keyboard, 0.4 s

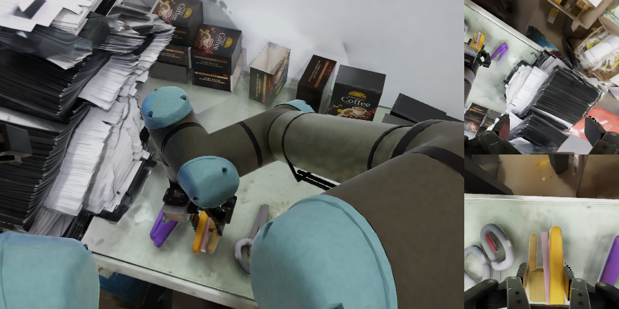R -45 844 463, 16 98 -11, -95 18 24, 44. L -292 453 327, -11 86 50, -96 3 -27, 88. Camera 893, 0 80 60, 100 0 0

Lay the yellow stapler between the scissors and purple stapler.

R> a1 f13 w1 x40
